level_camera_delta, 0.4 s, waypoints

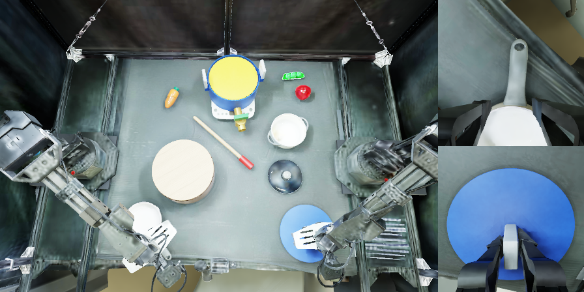R 278 906 -8, 0 100 -1, 99 0 17, 16. L -188 855 -33, 0 100 1, -74 1 -67, 42. Camera 924, 0 96 29, 100 0 0

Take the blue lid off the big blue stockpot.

R503500499501500499526 L518464545498469500501
